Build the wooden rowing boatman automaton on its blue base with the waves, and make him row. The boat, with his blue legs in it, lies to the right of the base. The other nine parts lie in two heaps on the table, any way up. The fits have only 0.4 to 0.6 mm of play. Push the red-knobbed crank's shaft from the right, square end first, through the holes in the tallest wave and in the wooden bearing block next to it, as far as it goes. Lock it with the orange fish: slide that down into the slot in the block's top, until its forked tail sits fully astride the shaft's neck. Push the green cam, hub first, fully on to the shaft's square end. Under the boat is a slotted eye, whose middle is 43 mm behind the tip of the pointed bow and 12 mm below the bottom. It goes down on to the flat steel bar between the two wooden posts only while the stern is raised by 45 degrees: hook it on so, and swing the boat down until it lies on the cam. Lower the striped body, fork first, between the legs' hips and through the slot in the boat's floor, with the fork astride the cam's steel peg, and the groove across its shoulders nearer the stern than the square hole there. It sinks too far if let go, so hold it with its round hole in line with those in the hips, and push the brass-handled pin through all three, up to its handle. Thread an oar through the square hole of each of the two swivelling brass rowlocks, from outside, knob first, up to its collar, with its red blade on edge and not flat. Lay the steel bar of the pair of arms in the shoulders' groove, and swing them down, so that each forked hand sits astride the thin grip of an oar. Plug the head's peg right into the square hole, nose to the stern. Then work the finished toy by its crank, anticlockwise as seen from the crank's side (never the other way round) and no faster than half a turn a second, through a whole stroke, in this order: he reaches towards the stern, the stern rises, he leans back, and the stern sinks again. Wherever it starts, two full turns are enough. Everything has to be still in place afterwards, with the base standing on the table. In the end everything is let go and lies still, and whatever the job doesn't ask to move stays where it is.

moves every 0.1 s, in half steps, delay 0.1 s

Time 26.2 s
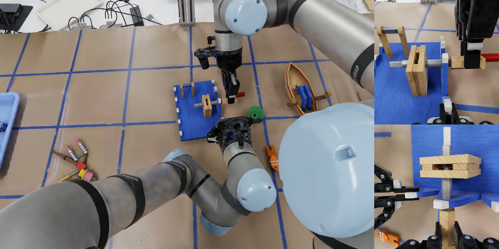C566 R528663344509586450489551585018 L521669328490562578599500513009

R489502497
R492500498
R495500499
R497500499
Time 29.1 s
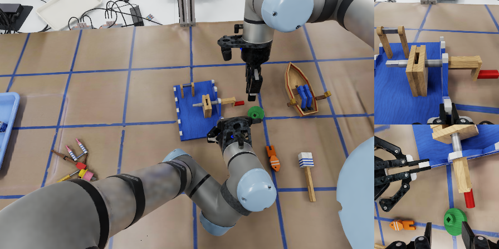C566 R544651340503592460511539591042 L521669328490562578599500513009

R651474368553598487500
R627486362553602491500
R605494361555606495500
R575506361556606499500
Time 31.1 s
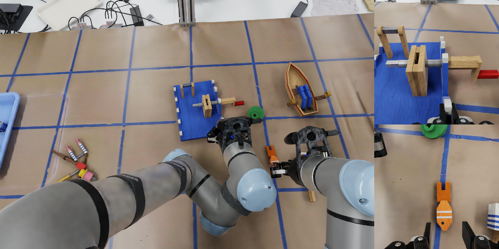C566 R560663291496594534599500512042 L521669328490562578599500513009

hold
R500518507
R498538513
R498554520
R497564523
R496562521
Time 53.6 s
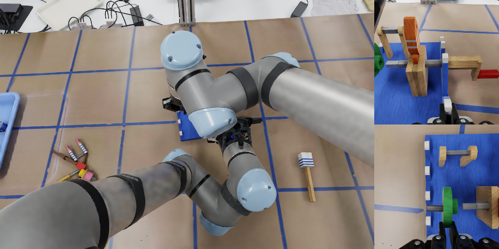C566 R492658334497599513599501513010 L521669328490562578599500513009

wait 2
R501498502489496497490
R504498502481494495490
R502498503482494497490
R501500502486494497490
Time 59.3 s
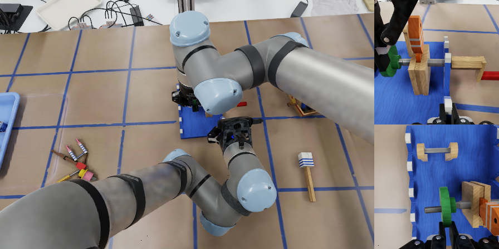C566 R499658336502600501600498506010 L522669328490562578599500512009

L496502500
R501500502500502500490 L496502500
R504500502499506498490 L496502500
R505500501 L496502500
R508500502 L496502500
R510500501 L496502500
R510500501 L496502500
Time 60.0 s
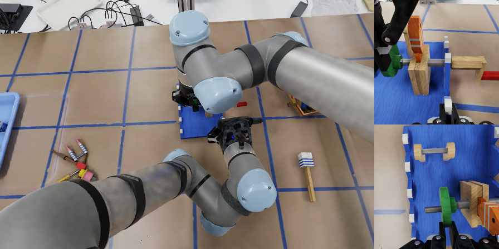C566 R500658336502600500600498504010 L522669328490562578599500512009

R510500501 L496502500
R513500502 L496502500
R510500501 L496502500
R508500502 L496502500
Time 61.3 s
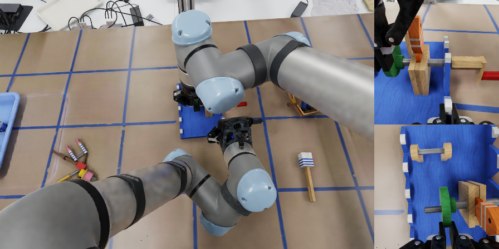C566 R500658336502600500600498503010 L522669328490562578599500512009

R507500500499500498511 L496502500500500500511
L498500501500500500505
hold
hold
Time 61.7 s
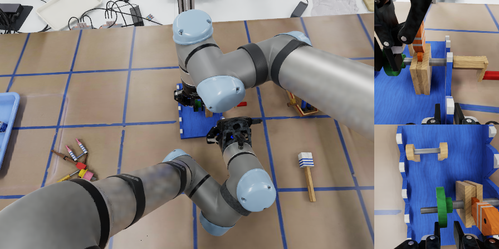C566 R502658336503600499600497503021 L521669328490562578599500513020

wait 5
R498468501 L504482479
R498436501 L505464457
R504386500 L488422449496506498500
R512346500 L469384449495510496500
R561358500508498509500 L439356457492520491500
R610382501516498518500 L414342466491528489500
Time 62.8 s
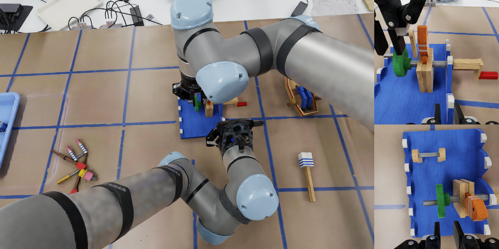C566 R502647336503600499600497504021 L520661323492563578599499511020

R657426500525496525523 L386344471494540487500
R688462498531496528523 L366350472500548484500
R704484497534494526523 L344376471512558486500
R712498495538494524523 L327398469525566487500
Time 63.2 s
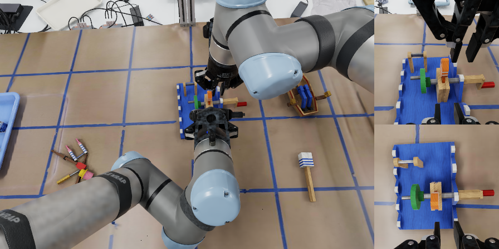C566 R518637337494600508600506505028 L507643320507565576600494496020

R715504496542492519509 L324446469538570493500
R718508496546492514500 L324484469550570498500
R718508496548492510500 L353520470548558501500
R719508495550492505500 L380542472544546504500
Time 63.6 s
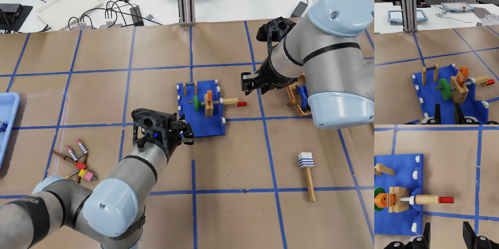C566 R544637337484596524599514510044 L486636318531555578594492468020

R719508495551492499500 L421540478531530505500
R721508494552492494500 L453530484521518504500
R717518503553492487500 L475518490511510503500
R714526510554492481500 L488510496505504501500
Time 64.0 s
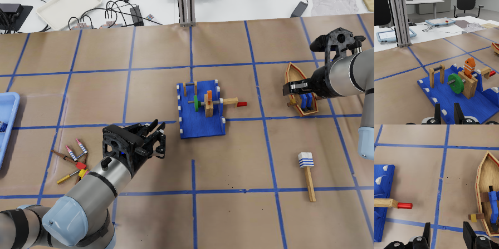C566 R570638337482589543598512516044 L475640315542544579588499453020

R663560537542494484500 L493506497
R611590559529496487500 L497504499
R559602570516498492500
R524606574510498497500
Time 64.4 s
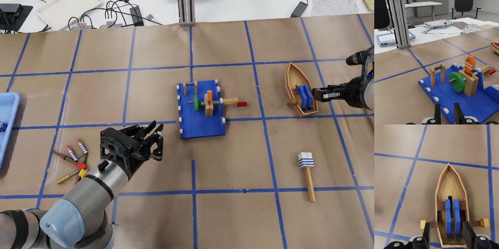C566 R591644341486580558598502520044 L474641315543542580588500452020

R508580556
R500552538
R499530522
R499514510
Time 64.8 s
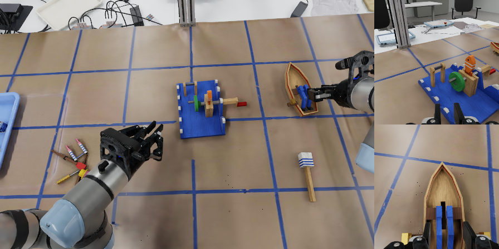C566 R593655348487579560598501521044 L474641315543542580588500452020

R500506504
hold
hold
hold
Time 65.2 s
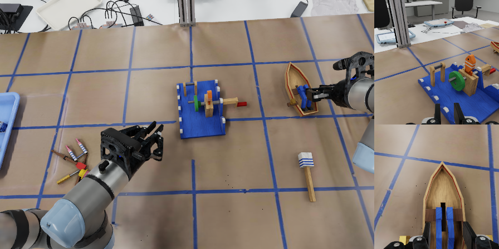C566 R593656349487579560598501521044 L474642315543543579588500452020

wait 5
R497516511
R496534524
R492548533
R490556541
R491554538
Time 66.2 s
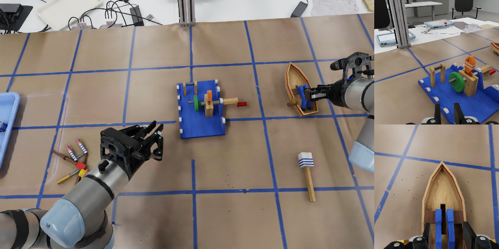C566 R593659351487579560598501521044 L474641315543542580588500452020

R491548536
R492540529
R493532523
R496522516
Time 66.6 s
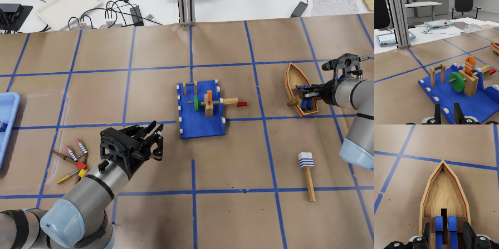C566 R592664355487579560598501521044 L474641315543542580588500452020

R497516511
R499510505500500500460
R499506503500500500460
R498504501500500500460
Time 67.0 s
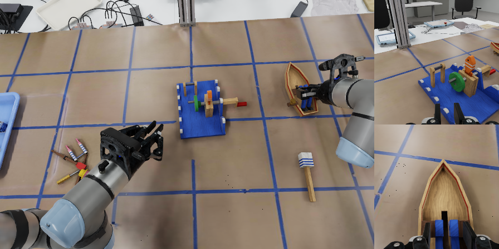C566 R591666357487579560598501521044 L474641315543542580588500452020

hold
R498502501500500500470
R500502500500500500471
R500502500500500500471
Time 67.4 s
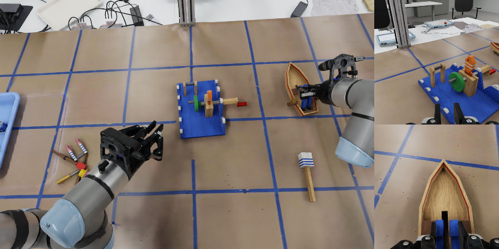C566 R591667357487579560598501521030 L474641315543542580588500452020

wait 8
R497472499
R495442499
R445420498483500506490
R397406500471502513490
R348408496456502515490
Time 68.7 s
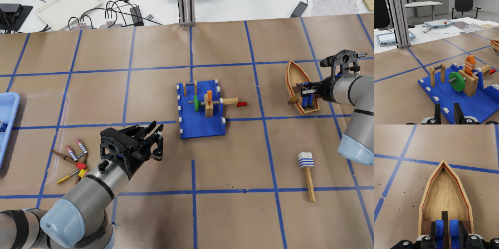C566 R591663357487579560598501521030 L474641315543542580588500452020

R315412496445504517490
R295414494438504514490
R287416492436504511490
R281416490435504505490
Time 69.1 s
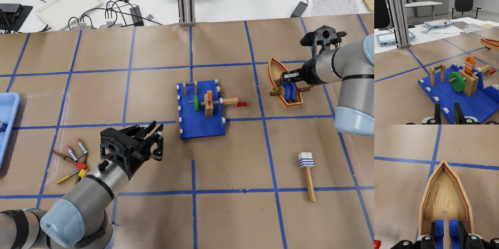C566 R569652358481589541598513518030 L474641315543542580588500452020

R278418490434504500490
R278420490435504493490
R280422489436502487490
R280422489439502481490
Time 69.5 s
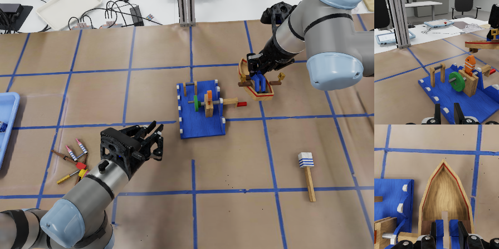C566 R543643357480597516598518512030 L474641315543542580588500452020

R280422489441502475490
R283422489445500470490
R287424489447500467490
R322456489458498469490
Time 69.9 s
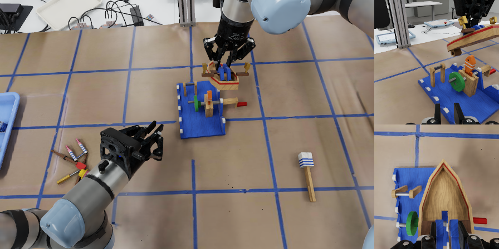C566 R516634357489599491599512507030 L474641315543542580588500452020

R359490487467498473490
R408506488480498482490
R445512491487498489490
R474508495494500494490
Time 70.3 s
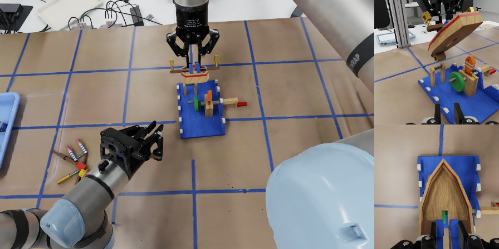C566 R498631356500597476600502507030 L474641315543542580588500452020

R486504497
R495502499
hold
hold
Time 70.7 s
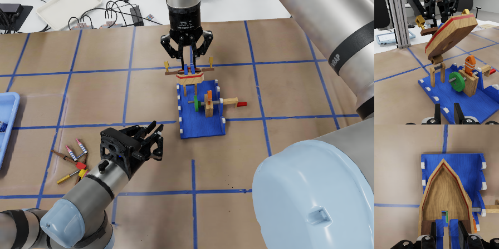C566 R495631356502597474600500507030 L474641315543542580588500452020

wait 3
R502500499
R503502498
R502502496
R503502498
R502502499
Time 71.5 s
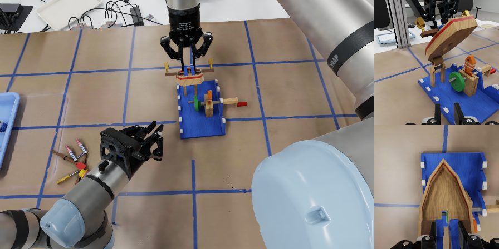C566 R495632355502597474600500507030 L474641315543542580588500452020

hold
R501502502
R501502502
R501502502
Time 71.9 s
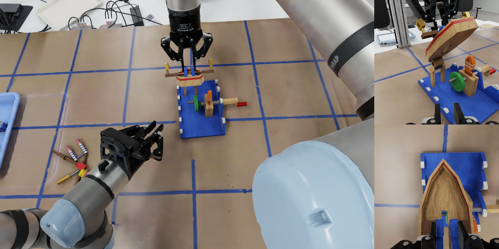C566 R495633355502597474600500507030 L474641315543542580588500452020

R501504502
R501504502
R501504502
R502504499
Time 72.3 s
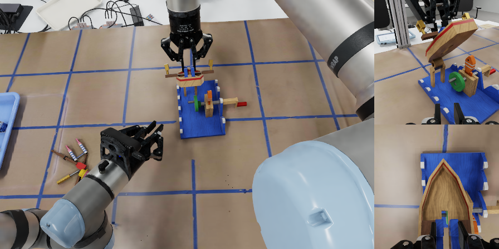C566 R495634355502597474600500507030 L474641315543542580588500452020

R502504499
R502506499
R501504502
R501504502
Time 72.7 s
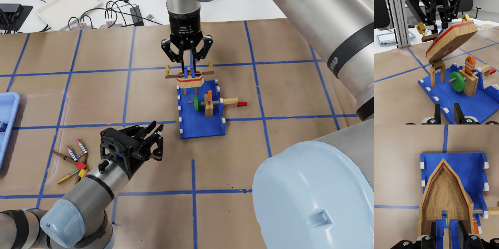C566 R495635355502597474600500507030 L474641315543542580588500452020

R501504502
R501504502
R501506502
R501506502
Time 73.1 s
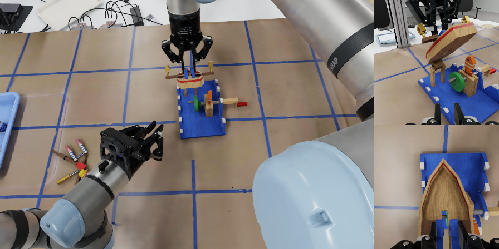C566 R495635355502597474600500507030 L474641315543542580588500452020

R501506502
R501506502
R500508500
R500506500
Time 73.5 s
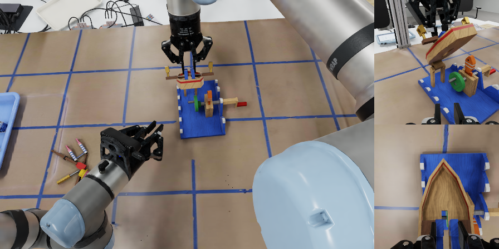C566 R495636355502597474600500507030 L474641315543542580588500452020

R501506502
R501506502
R501508502
R501508502
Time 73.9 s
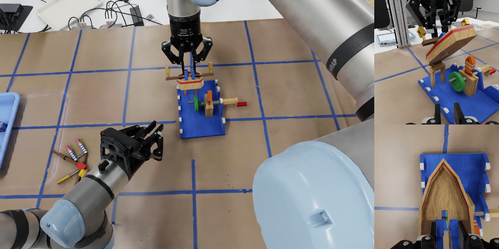C566 R495636355502597474600500507030 L474641315543542580588500452020

R501508502
R501508502
R501508502
R501508502
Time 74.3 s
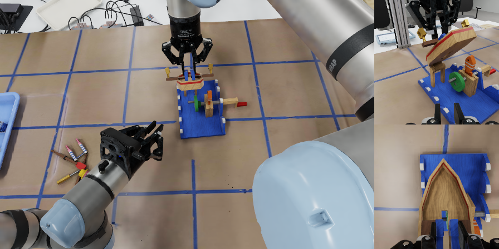C566 R495637355502597474600500507030 L474641315543542580588500452020

R500506500
R501504502
R501504502
R501502502
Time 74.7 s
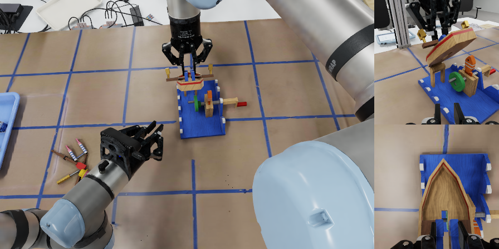C566 R495638355502597474600500507030 L474641315543542580588500452020

hold
R501502497503500501490
R502502492508500502490
R502504487515500502490
R503504482523500503490
R503508477532500502490
R502510473539500502490
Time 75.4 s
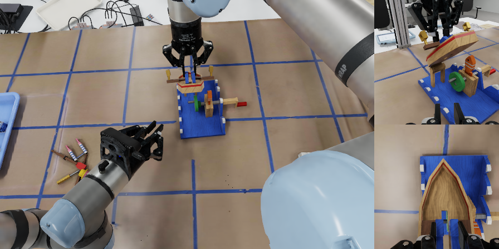C566 R496638354501598480600500507030 L474641315543542580588500452020

R502512468543500502490
R504514467546500502490
R503518466546500502490
R503518466547500504490
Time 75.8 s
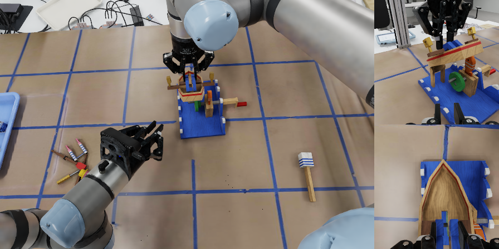C566 R496639351500600497600500507030 L474641315543542580588500452020

R504520467546500502490
R504522467544500504490
R503522470544500504490
R504522472542500503490
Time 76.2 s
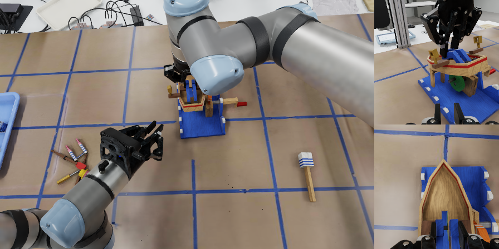C566 R496642348498599516600500507030 L474641315543542580588500452020

R503520475539500502490
R503518477536500501490
R501514483530500503490
R501510486527500502490
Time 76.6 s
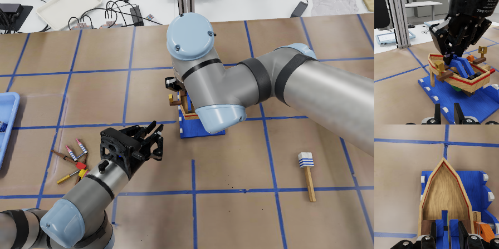C566 R496644345497595531600500508030 L474641315543542580588500452020

R500508488520500502490
R501506490517500501490
R500502493512500500490
R501500495507500500490
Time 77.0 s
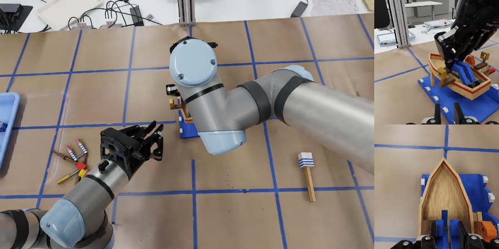C566 R496646344497591541600500508030 L474641315543542580588500452020

R500500496
R500500496
R500500496
R500500496
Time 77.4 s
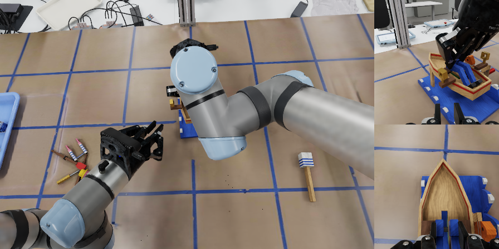C566 R497646343496590543600500508030 L474641315543542580588500452020

R500500496
R500500496
R500500496 L476504491485486490500
R500500496 L452510482471472480500
R500500496 L424514471455454469500
R500500496 L401520464444440462500
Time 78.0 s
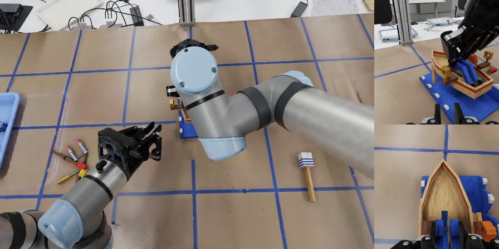C566 R497646343496590544600500508030 L472642314541545579590495456020

R500500496 L389522460438428456508
R500500496 L381524455434422453508
R500500496 L378526453434416453508
R500500496 L375526452436412452508
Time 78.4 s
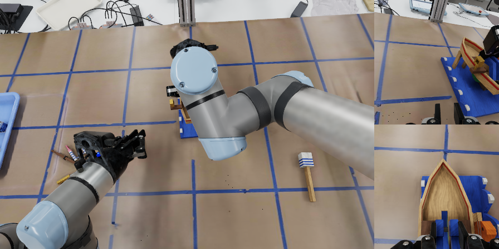C566 R497646343496590544600500508030 L459644310528559576595471487023

R500500496 L374526450439410453500
L374526450440408455500
L376526449442406455500
L376526449443404457500
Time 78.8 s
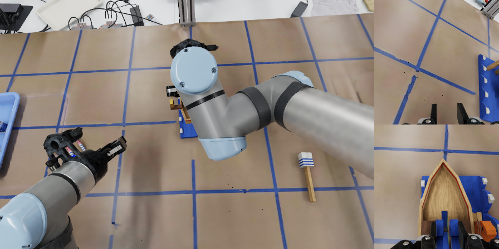C566 R497646343496590544600500508030 L444647304515574566584456530028

L377524451446400461500
L376524449447400462500
L376522449449398466500
L376522449450396467500
